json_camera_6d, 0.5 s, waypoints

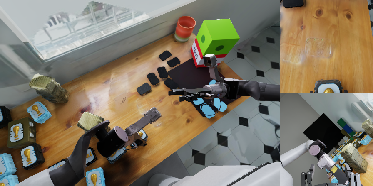R 138 9 568, -95 10 -31, -32 -25 91, 69. L -3 190 699, 33 17 93, 60 73 -34, 70. Camera 772, 1 -43 -90
{"right": {"position": [0.138, 0.009, 0.568], "rotation": [-0.015, -0.963, -0.268, -0.321, -0.249, 0.914], "gripper": 0.069}, "left": {"position": [-0.003, 0.190, 0.699], "rotation": [0.731, -0.668, -0.141, 0.597, 0.726, -0.342], "gripper": 0.070}}

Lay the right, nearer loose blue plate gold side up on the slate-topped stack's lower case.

{"right": {"position": [0.138, 0.009, 0.568], "rotation": [-0.015, -0.963, -0.268, -0.320, -0.250, 0.914], "gripper": 0.071}, "left": {"position": [-0.005, 0.177, 0.662], "rotation": [0.731, -0.668, -0.140, 0.597, 0.725, -0.343], "gripper": 0.071}}
